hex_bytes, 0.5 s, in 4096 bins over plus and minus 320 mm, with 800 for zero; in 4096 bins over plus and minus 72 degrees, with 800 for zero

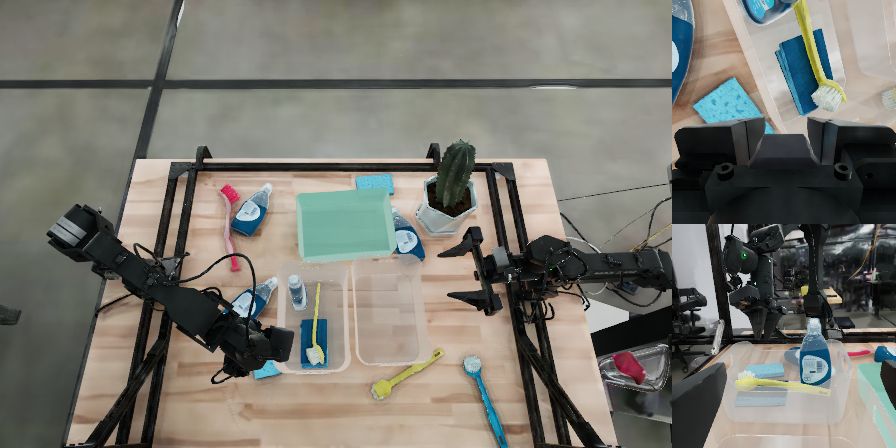R 229 833 273, -99 -3 -11, -11 4 99, 80. L -143 925 157, 40 91 3, 87 -38 -31, 36. Camera 1043, 0 91 42, 100 0 0

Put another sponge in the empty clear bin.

8008008008008008000007F272E7BE71F9089858BE
